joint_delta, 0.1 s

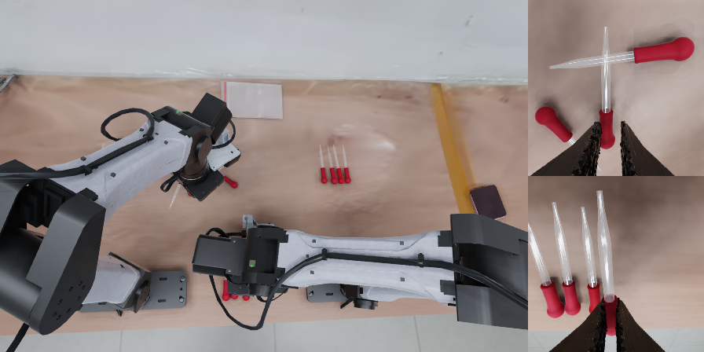R joints 81 81 43 -52 -8 82, 8 -14 36, -14 1 -99, -4 -100 0, 9. L joints -29 89 49 -49 1 17, 210 99 30, 0 -2 -100, -73 -68 2, 18. Camera -5 29 717, 32 -9 -94, -4 -100 9

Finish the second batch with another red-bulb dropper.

R501516482527479516493 L498518483537485498499
